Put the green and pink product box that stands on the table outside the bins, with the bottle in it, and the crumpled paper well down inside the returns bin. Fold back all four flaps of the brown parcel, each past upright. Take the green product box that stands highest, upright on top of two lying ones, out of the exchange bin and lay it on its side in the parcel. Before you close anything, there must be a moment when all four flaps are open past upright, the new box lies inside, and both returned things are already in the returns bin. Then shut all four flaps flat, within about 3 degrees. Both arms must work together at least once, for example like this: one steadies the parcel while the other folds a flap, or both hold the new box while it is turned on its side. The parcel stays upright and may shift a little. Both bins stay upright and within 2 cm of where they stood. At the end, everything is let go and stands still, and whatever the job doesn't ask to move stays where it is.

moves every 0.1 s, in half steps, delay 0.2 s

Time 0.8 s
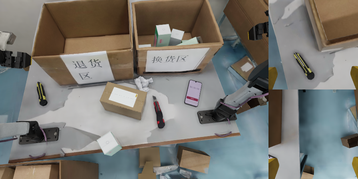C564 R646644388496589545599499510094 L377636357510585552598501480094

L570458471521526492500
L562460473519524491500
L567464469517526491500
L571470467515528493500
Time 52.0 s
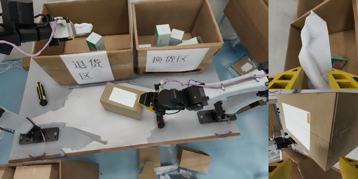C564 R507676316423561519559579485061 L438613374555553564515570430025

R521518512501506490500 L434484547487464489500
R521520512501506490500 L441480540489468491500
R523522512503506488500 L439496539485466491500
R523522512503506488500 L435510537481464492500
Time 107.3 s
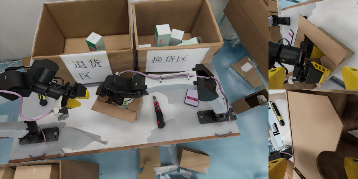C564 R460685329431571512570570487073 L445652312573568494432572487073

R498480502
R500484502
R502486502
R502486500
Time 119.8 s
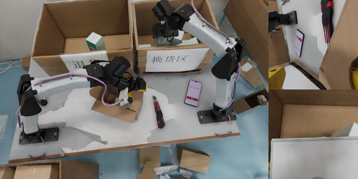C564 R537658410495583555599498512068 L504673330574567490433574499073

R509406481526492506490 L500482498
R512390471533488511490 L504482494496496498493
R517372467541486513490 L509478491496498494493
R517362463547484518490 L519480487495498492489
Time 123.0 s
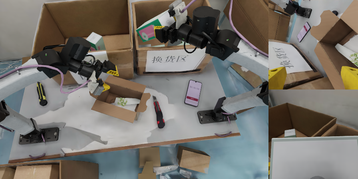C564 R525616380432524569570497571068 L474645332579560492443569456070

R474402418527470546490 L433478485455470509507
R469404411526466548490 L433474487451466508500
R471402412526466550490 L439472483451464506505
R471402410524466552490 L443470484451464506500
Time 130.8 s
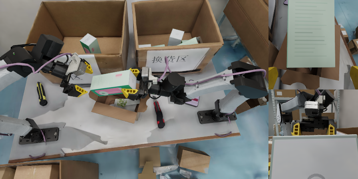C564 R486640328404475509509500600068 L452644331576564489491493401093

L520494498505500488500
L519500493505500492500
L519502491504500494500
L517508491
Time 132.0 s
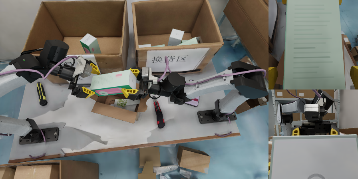C564 R486640328404475508509500600068 L459645330581557490490496401093

L504516502502498502474
L504516502502498504482
L504516504502498504482
L504516504502498504482
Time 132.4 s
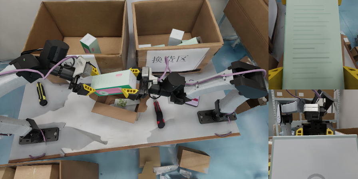C564 R487640328404475509509500600068 L459645330581557489490496401068

L504516504
L502516504
L502516504
L502514502
L502514502
L502516504
L502514504
L502516502
L502514502
L502514504
L502514504
L502514502
L502516504
R500502500500500500525 L502516504
R500500500500500500525 L502514504
R498504500500500498517 L502512502
R494520502499500490500 L504494498504500496490
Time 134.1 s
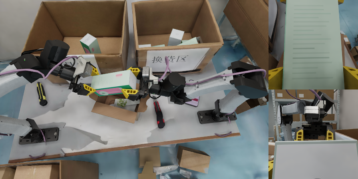C564 R487638328404472508509500600083 L459647331580559489491495401068

R492528503497502486500 L506480496507500490490
R490530503497502486500 L508476497509502489490
R490530503497502486500 L508476497509502489490
R490530505497502486500 L510472497509502487490
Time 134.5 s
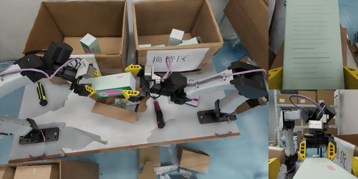C564 R488636328405468508508499600091 L458650331577563490493492401068

R490532505497502484500 L510470497509504487490
R490532505497502484500 L510470497509504487490
R508542503497502484500 L510464497509504487490
R526548502497502484500 L510458497509504487490
R542558499497502484500 L510454497509504487490
R552556498497502484500 L512448497509504489490
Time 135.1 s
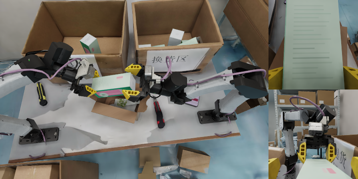C564 R488636328406468508508499600091 L458651331577563490493492401068

R564552497498502478500 L514450501511506491490
R575552496496502472500 L516456503512510495490
R556548498496502472500 L514464501512510495490
R552558498495500456500 L514472499512510497490
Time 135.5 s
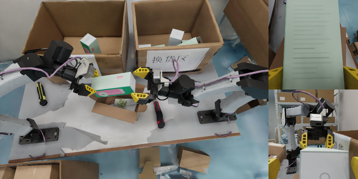C564 R498640327405470508508500600091 L458649331576564489493491401068

R550580500493500437500 L512476497514512499490
R560600499492502421500 L514474499514514501490
R564610497492502415500 L516474501516514501490
R553634492491502405488 L514476501514514501490
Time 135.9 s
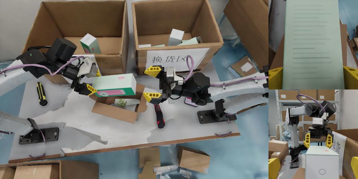C564 R509636325403476507507499600091 L459650332572568487490491401068

R545644487491502401488 L512480499514514503490
R544642481491504403477 L512480499514514503490
R548640478493504405484 L512482499514514505490
R550636476495506407474 L510482499512514505490
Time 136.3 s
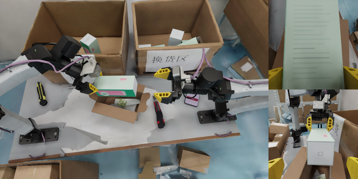C564 R518640323400503507507501600077 L460651333567573486486493401068

R552626482497508413482 L510482499512514503490
R547608490497510428490 L508482497510512501490
R546602496499510436481 L506480494510510499490
R546592500500510442482 L508478495510510499490
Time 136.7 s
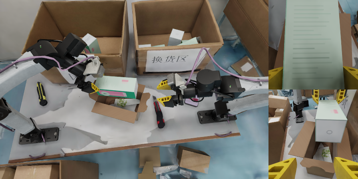C564 R521650318406533504505502600047 L461652334561578484482494402068

R544578499500508448490 L510478495508510497490
R540566499501508454500 L510478497508510495490
R540560499501508458500 L508478497508508495490
R536552503503506464500 L508476495506508494490
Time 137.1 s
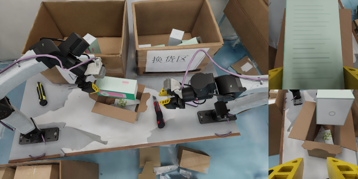C564 R524657316414550505507503600029 L462653334557580484480495402068

R534546507504506470500 L512478497508510497490
R531540508504506476500 L514480497508512501490
R527536508504506478500 L514486497510512503490
R527534508504504480500 L512488497510512505490
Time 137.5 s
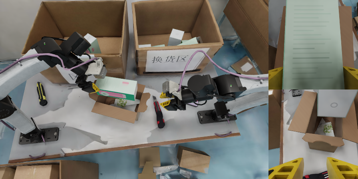C564 R526659315418557505508503600029 L462653335555582484478495402068

R525534508506504480500 L506486494508510503490
R525534508506504480500 L504482494506508498490
R525534508506504480500 L503480492504506494490
R525534508506504480500 L505480492505506492490
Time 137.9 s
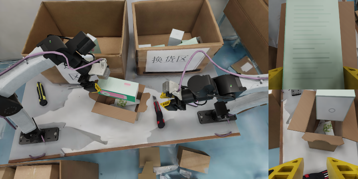C564 R526660315418557505508503600029 L463654335550585483475495403068

R525534508506504480500 L507478492505506492490
R525534508506504480500 L506478494505506492490
R524530506503504482500 L506478494505506492490
R520526506503502484500 L508478495505506490490
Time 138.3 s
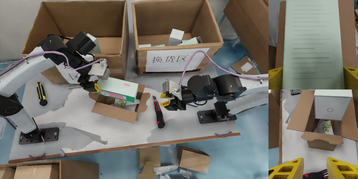C564 R526660315419558506509502600029 L463655335549586483475495403068

R516518503501502488500 L508478495505504490490
R512514503501500490500 L508478495505504490490
R510512501501500492500 L508478495505504490490
R510510501500500494500 L508478495505504490490
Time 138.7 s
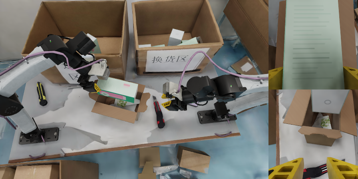C564 R528662315421561507510501600029 L463655335548586483474495403068

R508510501500500494500 L508478495505504490490
R508510501500500494500 L508478495505504490490
R508510501500500494500 L508478495505504490490
R508510501500500494500 L508478497505504492490
R508508501500500494500 L504480496503502492490
R508508501 L502480498502502494490
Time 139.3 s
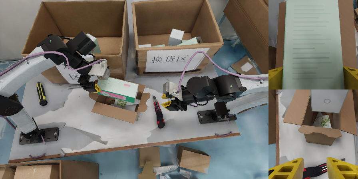C564 R528663315422562507510501600029 L463655335549586483474496404068

R506506500 L500486498
R504504500 L500486496
R504502500 L500486496
L500486496
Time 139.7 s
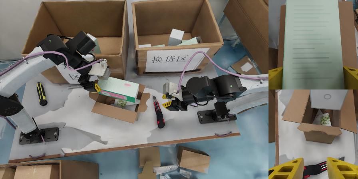C564 R529663316423563507510500600029 L464654335550585484473497404068

L500486496
L500488496
L498490496
L498490496
L498490496
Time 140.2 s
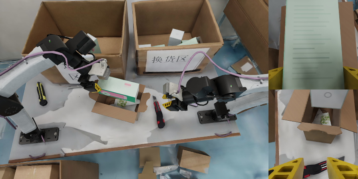C564 R529664316423563507510500600029 L464653335550585484473498404068

L498490496
L498490496
L498490496
L498492496
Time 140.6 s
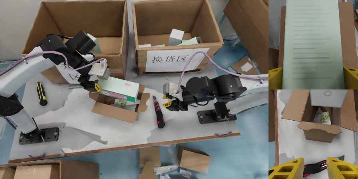C564 R529664316423564507510500600029 L464653335550585484473498404068

L498494496
L498494496
L498494496
L498494496
L498496496
L498496496
L498496496
L498496496
L498496496
L498516494
L499534492500502502490
L499554492502502506490
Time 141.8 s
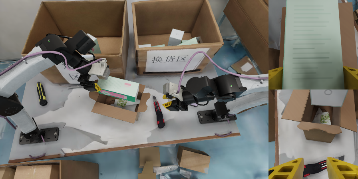C564 R529664316423564507510500600029 L464653335551585484473498404068

L504562496501502508490
L508564503505502512490
L508562507511500517490
L509566511512498521490
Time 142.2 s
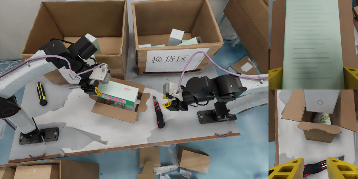C564 R529664316423564507510500600029 L463659332548586482471496404068

L507578513512498527490
L507586515510496533490
L507594517509494537490
L505590516509494537490
